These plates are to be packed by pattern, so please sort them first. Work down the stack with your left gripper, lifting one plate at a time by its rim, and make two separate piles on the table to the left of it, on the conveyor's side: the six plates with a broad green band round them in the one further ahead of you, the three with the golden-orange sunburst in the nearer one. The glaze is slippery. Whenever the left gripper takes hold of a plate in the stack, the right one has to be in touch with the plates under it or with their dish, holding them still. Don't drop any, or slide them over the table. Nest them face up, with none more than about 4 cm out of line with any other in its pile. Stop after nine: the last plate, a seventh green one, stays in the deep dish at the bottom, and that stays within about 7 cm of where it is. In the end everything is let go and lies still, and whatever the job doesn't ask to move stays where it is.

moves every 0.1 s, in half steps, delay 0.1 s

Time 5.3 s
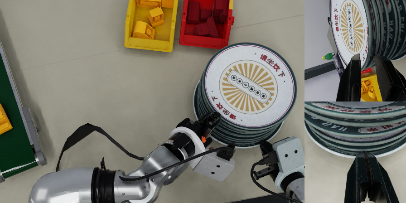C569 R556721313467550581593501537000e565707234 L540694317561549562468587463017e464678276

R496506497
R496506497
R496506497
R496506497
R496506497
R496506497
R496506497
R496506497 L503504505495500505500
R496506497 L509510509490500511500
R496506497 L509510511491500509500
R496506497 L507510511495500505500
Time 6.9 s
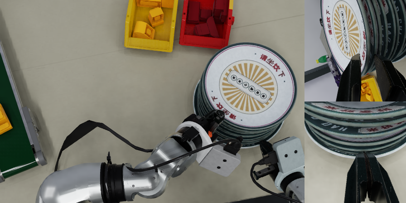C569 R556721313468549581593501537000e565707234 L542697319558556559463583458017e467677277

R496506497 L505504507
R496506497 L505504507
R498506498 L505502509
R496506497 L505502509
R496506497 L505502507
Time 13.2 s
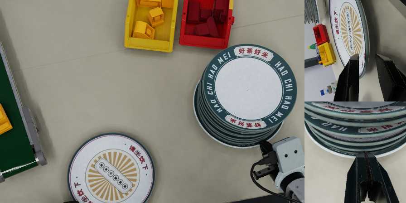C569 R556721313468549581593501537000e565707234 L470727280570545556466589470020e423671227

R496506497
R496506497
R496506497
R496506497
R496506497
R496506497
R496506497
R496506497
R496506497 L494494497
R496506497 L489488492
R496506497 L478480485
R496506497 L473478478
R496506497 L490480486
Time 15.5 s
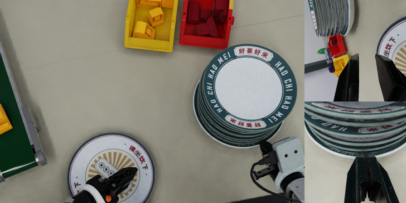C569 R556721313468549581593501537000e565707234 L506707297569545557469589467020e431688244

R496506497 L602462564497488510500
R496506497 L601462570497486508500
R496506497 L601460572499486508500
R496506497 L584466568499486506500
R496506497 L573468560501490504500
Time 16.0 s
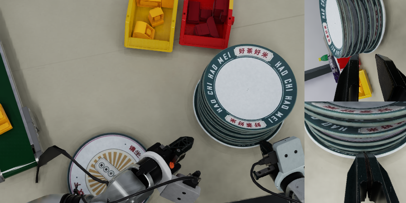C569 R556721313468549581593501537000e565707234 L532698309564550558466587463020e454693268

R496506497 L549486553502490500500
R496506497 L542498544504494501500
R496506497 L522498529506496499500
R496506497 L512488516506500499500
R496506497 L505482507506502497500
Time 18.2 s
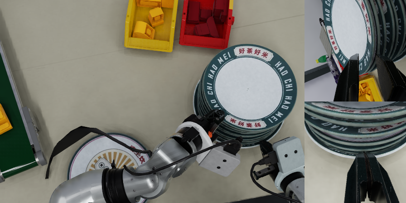C569 R556721313468549581593501537000e565707234 L542698320558555560463583459020e470686274

R496506497 L506514503
R496506497 L506514503
R496506497 L506514503
R496506497 L506514503
R496506497 L504514503
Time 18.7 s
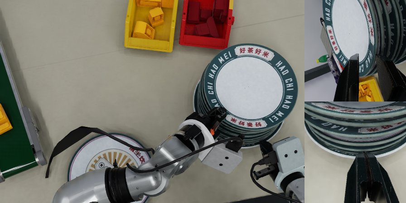C569 R556721313468549581593501537000e565707234 L543699321558555560464584459020e471686274

R496506497 L506514503
R496506497 L506514503
R496506497 L506512503
R496506497 L506512503
R496506497 L504512501496502501480
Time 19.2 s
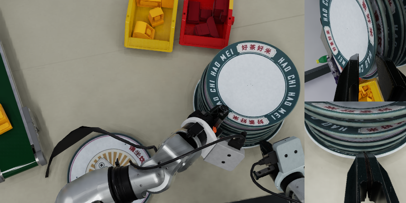C569 R556721313468549581593501537000e565707234 L544699322558555560463584459020e472686274

R496506497 L502512498496502501480
R496506497 L502506498498502502492
R498506498 L500506498
R496506497 L500506498
R496506497 L500506498
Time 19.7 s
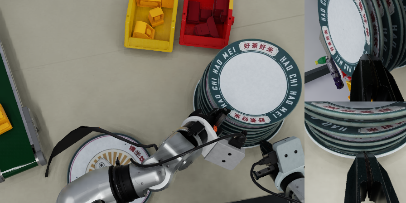C569 R556721313468549581593501537000e565707234 L545700323558556559463583458000e472686274

R496506497 L497492494500500500500
R496506497 L493478491502500498500
R496506497 L490466485505500495500
R496506497 L482462485507498493500
R496506497 L487466488507500493500
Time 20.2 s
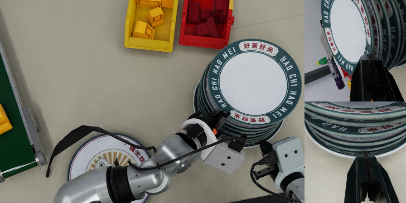C569 R556721313468549581593501537000e565707234 L543696320560554559464584460000e471685275

R496506497 L491480493
R496506497 L494490497
R496506497 L494496501
R496506497 L494496503
R496506497 L495498503
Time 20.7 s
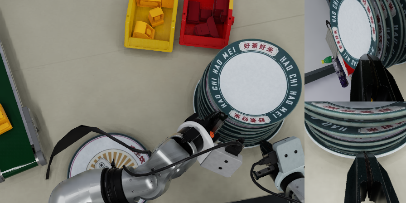C569 R556721313468549581593501537000e565707234 L543693319561552560465585462000e469685275

R496506497 L495498503
R496506497 L497500504
R496506497 L498500502
R496506497
R496506497
R496506497
R496506497
R496506497
R496506497
R496506497 L500512502502500498514
R496506497 L498526502503500496512
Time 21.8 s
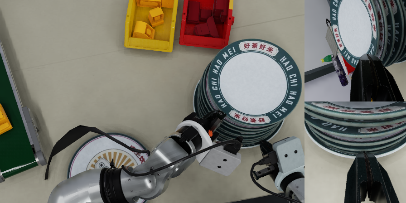C569 R556721313468549581593501537000e565707234 L542694319561552560466586461002e469685275

R496506497 L503530505505500497513
R496506497 L507528505504502501505
R496506497 L507516505
R496506497 L506512501
R496506497 L504506499
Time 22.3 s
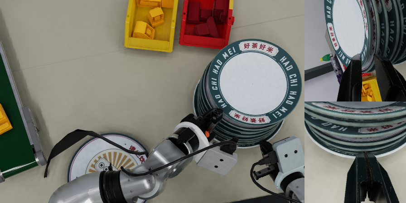C569 R556721313468549581593501537000e565707234 L542698321561550562467587462016e468688273

R496506497 L504504499
R496506497 L504504499
R496506497 L502504498
R496506497
R496506497
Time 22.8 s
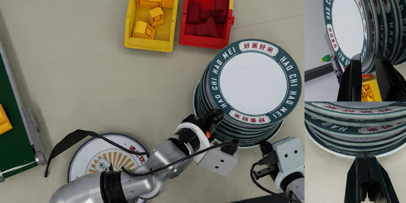C569 R556721313468549581593501537000e565707234 L542699321561550561467587463016e469688274

R496506497
R496506497
R496506497
R496506497
R496506497
R496506497 L506502501495500503500
R496506497 L512504504491500509500
R496506497 L511508506491498509500
R496506497 L507508507494498503500
R496506497 L501506506
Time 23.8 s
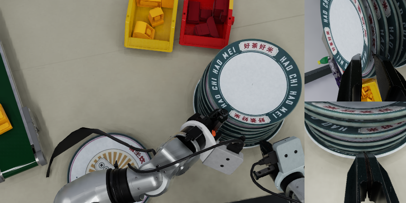C569 R556721313468549581593501537000e565707234 L544700321559554560464584460016e471687274

R496506497
R496506497
R496506497
R496506497
R496506497
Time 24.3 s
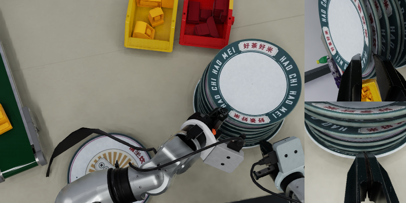C569 R556721313468549581593501537000e565707234 L544700322559554560464584460016e471687274

R496506497
R496506497
R496506497
R496506497
R496506497
R496506497
R498506498
R496506497 L500502500
R496506497 L500504500
R496506497 L502506500
R496506497 L504508503
R496506497 L506508503
R496506497 L506510503
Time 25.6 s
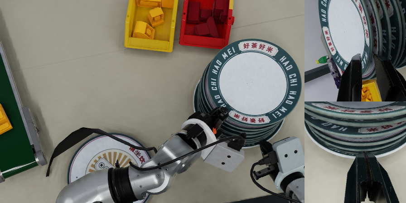C569 R556721313468549581593501537000e565707234 L545700322559554560465584459016e472687274

R498506498 L503508505
R496506497 L503508505
R496506497 L505510505
R496506497 L505510505
R496506497 L505510505
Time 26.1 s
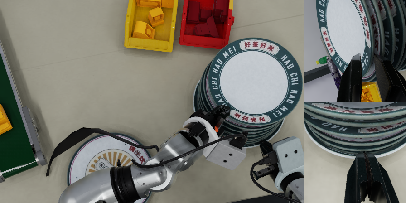C569 R556721313468549581593501537000e565707234 L546701323559554560465584460016e473687274

R498506498 L506510503
R498506498 L504510503
R496506497 L504510503
R498506498 L502510500500502502484
R498506498 L502508500500500502484
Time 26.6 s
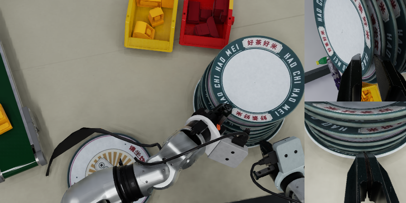C569 R556721313468549581593501537000e565707234 L547702324559554560464584459011e474686274

R496506497 L502504500500500500495
R498506498
R498506498
R496506497
R498506498 L497488495
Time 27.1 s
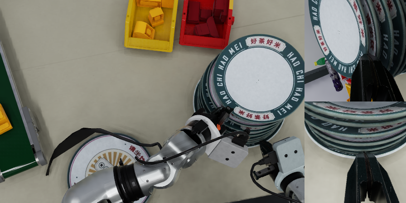C569 R556721313468549581593501537000e565707234 L547702324559555560464584459000e474686274

R498506498 L493476491502500498500
R496506497 L490464485505502497500
R498506498 L484458484507500495500
R498506498 L487464488506500497500
R496506497 L493474491
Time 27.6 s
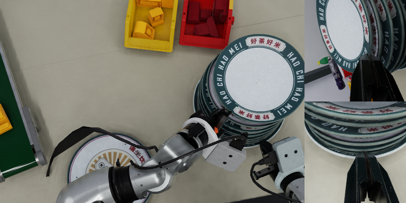C569 R556721313468549581593501537000e565707234 L545697321560553560465585461000e472686274

R498506498 L496486499
R498506498 L498488502
R496506497 L497490504
R496506497 L497490504
R498506498 L498490502
R498506498 L498490502
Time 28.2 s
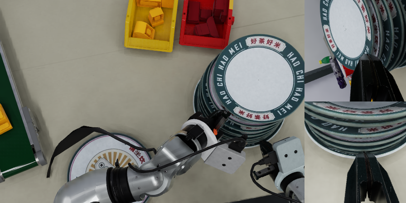C569 R556721313468549581593501537000e565707234 L545696321560553560465585461000e471686274

R496506497 L498492502
R498506498 L497496504
R498506498
R496506497
R496506497
R496506497
R496506497
R498506498 L509504509495500503500
R498506498 L515506520491500509500
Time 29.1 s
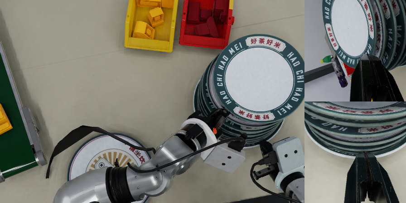C569 R556721313468549581593501537000e565707234 L544695321560552561465585462000e473684275

R496506497 L518512529484498514500
R498506498 L519516527480498515500
R498506498 L517520526480496515500
R496506497 L514522528480496513500
R498506498 L511524526482496512500
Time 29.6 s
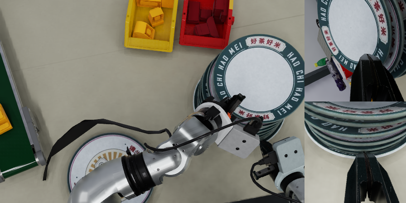C569 R556721313468549581593501537000e565707234 L550696327553563556457577454000e481677275

R498506498 L507526523485496510500
R496506497 L504528515489498507500
R498506498 L500530512491498505500
R498506498 L499528508
R496506497 L502524502
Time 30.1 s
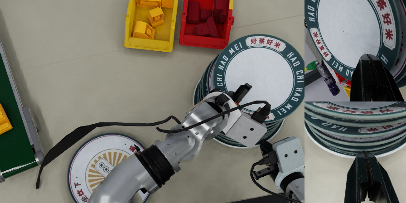C569 R556721313468549581593501537000e565707234 L552701330550570552453572448000e489673273

R498506498 L500522502
R498506498 L502524500
R496506497 L495520495495500503500
R498506498 L485514490493500507500
R498506498 L482508483493500509500
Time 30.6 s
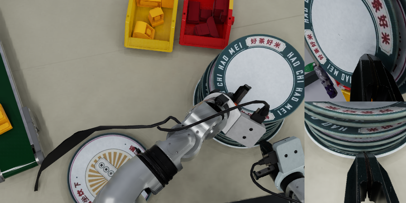C569 R556721313468549581593501537000e565707234 L551704330549571551454571447000e490673273

R496506497 L482506481493500509500
R498506498 L482506481493502509500
R498506498 L480506481490502511500
R496506497 L480506481490500511500
R498506498 L480506481491500509500
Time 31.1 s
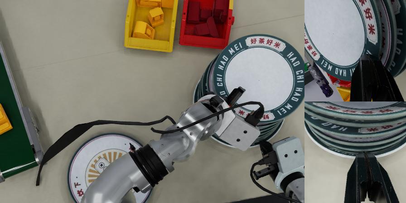C569 R556721313468549581593501537000e565707234 L547703327545576547450565443000e485674274

R498506498 L480506481491500509500
R496506497 L482506481491500509500
R498506498 L490508485491500507500
R498506498 L493508491494500503500
R496506497 L497508495
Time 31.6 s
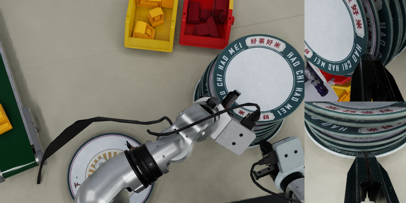C569 R556721313468549581593501537000e565707234 L544703325542579544447561440000e483674275

R498506498 L499506496
R498506498 L499508496
R498506498 L499508496
R498506498 L498506498
R496506497 L498506498
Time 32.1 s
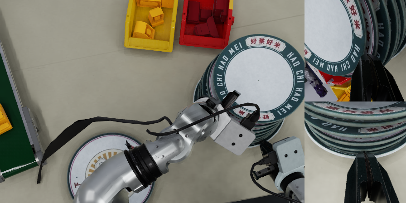C569 R556721313468549581593501537000e565707234 L544704324542580543447560440000e483674275

R498506498
R498506498
R496506497
R498506498
R498506498
R496506497 L500494498507506495514
R498506498 L500490498514510488506
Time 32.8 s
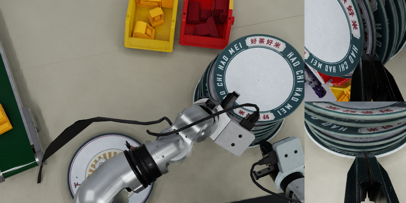C569 R556721313468549581593501537000e565707234 L543704324542580543447560440003e481675275

R498506498 L501482496521512483505
R496506497 L505478495523514481500
R498506498 L509478495521514481500
R498506498 L513482496519512482500
R496506497 L512488502514508488500
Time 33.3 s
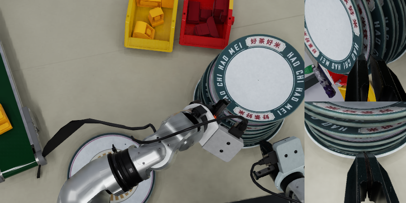C569 R556721313468549581593501537000e565707234 L543702323555569547451573452006e474680276

R498506498 L512492504509504491500
R498506498 L509496505507502495505
R496506497 L507500507505500495505
R498506498 L507502507505500497500
R498506498 L509502505
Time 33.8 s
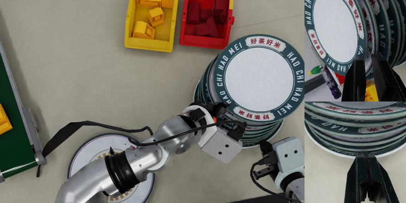C569 R556721313468549581593501537000e565707234 L544702324559564549453576455011e473681276

R496506497 L508500503
R498506498 L506498503
R498506498 L504496503
R496506497 L504496503
R498506498 L504496501
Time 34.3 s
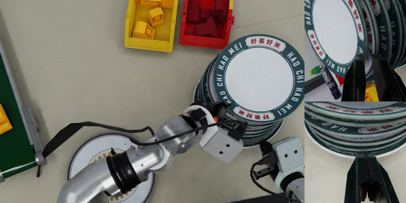C569 R556721313468549581593501537000e565707234 L545702324559564549453577456011e474682275

R498506498 L504496501
R496506497 L504496501
R498506498 L502496500
R498506498
R496506497
R498506498
R498506498
R496506497
R498506498
R496506497 L500502502
R496506497 L502504502
R496506497 L504506503
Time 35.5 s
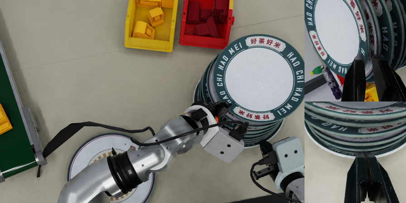C569 R556721313468549581593501537000e565707234 L545702324559563550454577457011e474682275

R498506498 L506506503
R498506498 L506506503
R496506497 L503506505
R498506498 L503506505
R498506498 L505506505
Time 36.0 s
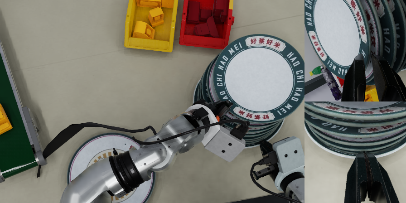C569 R556721313468549581593501537000e565707234 L546703325560563550454578456011e475682275

R496506497 L506506503
R498506498 L504506503
R498506498 L504504501
R496506497 L502504500
R498506498
